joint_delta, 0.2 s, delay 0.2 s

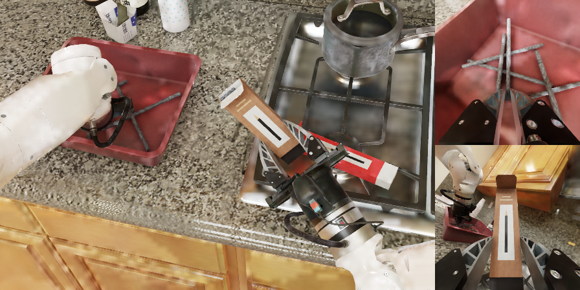R joints 9 -53 -58 -107 35 -33 -74, 533 -31 145, 78 56 26, 37 -76 53, 46. L joints -17 -60 45 -58 -156 30 40, 662 323 15, 46 21 -86, 31 -95 -7, 9. Camera -13 -19 839, 60 9 -79, 6 -100 -7

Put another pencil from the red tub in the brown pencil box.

R500500500500500500500486 L491501499493495503508491
